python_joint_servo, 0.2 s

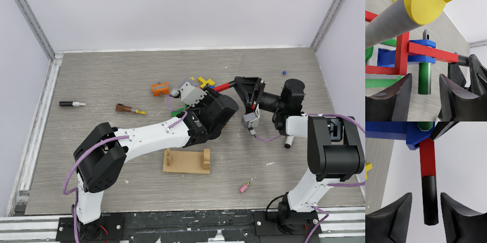R joints -2 98 40 47 -67 -102, 413 -174 185, 41 91 -6, -2 8 100, 39. L joints -61 111 85 -10 -52 -79, 356 -97 183, 93 -5 -37, 25 -66 71, 36. Camera -182 16 959, 51 -1 -86, -3 -100 -1
right.servo_j([-0.030, 1.704, 0.706, 0.824, -1.174, -1.786])
right.gripper.move(0.039)
left.servo_j([-1.062, 1.945, 1.487, -0.174, -0.903, -1.384])
left.gripper.move(0.036)

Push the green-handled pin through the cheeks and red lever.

right.servo_j([-0.027, 1.702, 0.701, 0.821, -1.154, -1.785])
left.servo_j([-1.066, 1.941, 1.483, -0.177, -0.893, -1.385])
